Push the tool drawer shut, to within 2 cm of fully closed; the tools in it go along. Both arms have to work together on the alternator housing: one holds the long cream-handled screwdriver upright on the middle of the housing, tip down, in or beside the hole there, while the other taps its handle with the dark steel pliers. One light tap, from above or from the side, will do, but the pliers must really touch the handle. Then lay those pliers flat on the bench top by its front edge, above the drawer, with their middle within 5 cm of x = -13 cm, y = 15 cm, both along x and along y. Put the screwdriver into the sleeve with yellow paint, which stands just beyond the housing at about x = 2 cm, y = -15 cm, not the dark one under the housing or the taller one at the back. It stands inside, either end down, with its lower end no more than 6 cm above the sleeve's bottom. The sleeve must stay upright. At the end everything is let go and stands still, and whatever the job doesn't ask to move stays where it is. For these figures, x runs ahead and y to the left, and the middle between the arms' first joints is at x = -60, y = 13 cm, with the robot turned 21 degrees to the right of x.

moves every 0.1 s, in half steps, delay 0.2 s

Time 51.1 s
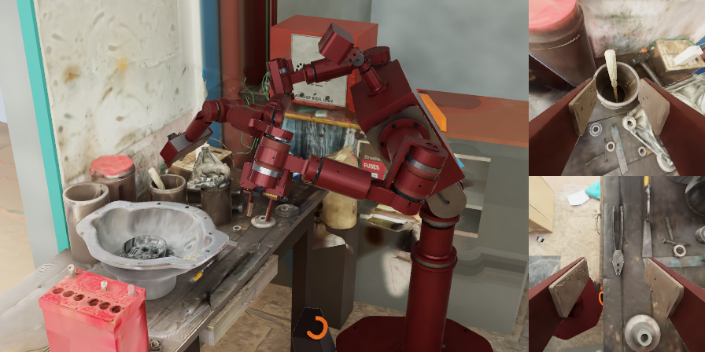C527 R495746664478589459412500547054e516686765 L432713691456574551566488574040e507655598

hold
hold
hold
hold
hold
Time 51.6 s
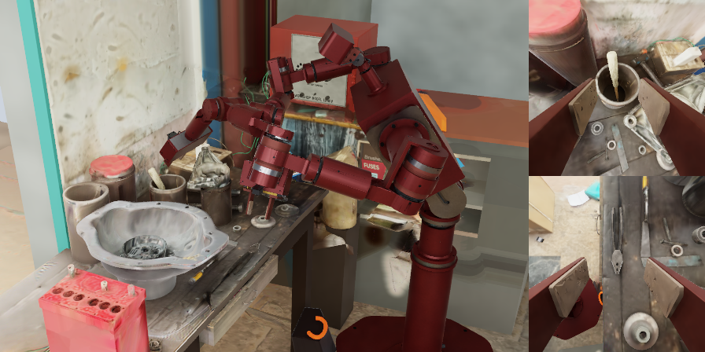C527 R495745664478589459412500547054e516686765 L432712691456574551566488574040e507654597

hold
hold
hold
hold
hold
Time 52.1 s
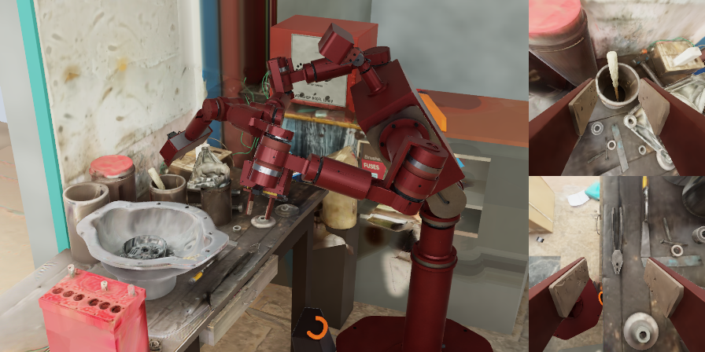C527 R495745664478589459412500547054e516686765 L432712691456574550566488574040e507654597

hold
hold
hold
hold
hold
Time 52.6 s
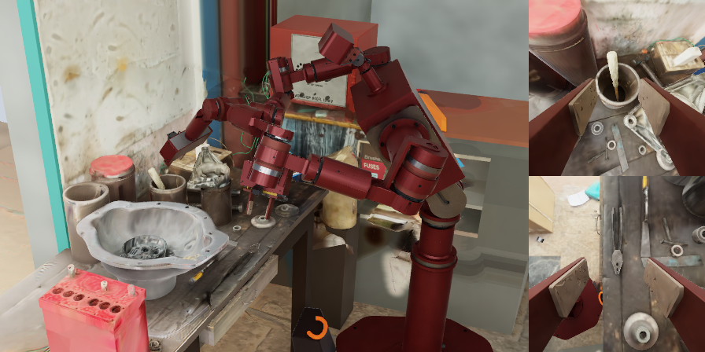C527 R495745664478589459412500547054e516686765 L432712691456574550566488574040e507654597

done
